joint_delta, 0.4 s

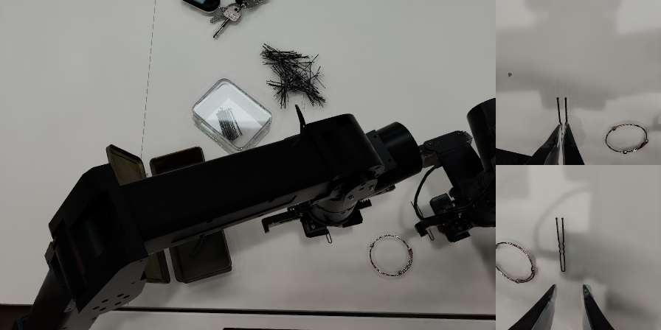R joints 12 78 44 -56 -10 -11, 188 -232 44, -8 17 -98, 38 -91 -19, 23. L joints -63 123 101 -68 -2 -81, 188 -59 57, -1 2 -100, 31 -95 -2, 5. Camera 4 -1 844, 32 6 -95, 3 -100 -5

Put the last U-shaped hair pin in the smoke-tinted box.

R500500500500500500501 L499494496507498501495
